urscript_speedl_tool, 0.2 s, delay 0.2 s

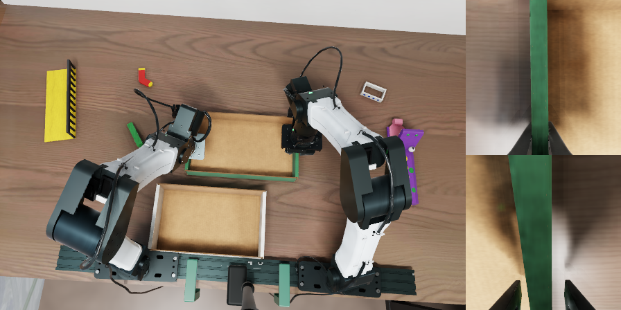R 184 901 306, 0 99 -10, 100 -1 -9, 29. L -110 895 326, 4 91 40, 100 -1 -7, 9. Camera 925, 1 95 31, 100 -1 0

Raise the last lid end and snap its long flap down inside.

speedl(in_tool([-0.034, -0.008, -0.115, 0.00, -0.05, -0.01]), a=5) # right
rq_move(171) # right
speedl(in_tool([0.094, 0.008, 0.003, -0.06, -0.03, 0.01]), a=5) # left
rq_move(255) # left
